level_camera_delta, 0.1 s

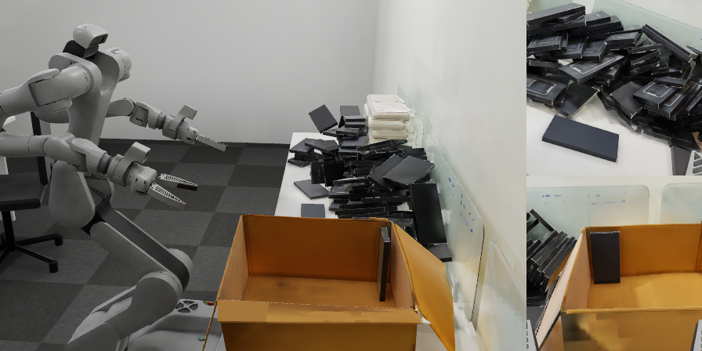R -217 624 1534, 93 34 -13, -15 2 -99, 119. L -146 641 2058, 92 37 -10, 1 -28 -96, 119. Base. Camera 923, 0 34 94, 100 0 0

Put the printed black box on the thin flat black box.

R500500500500500500500 L500500500 B510503500
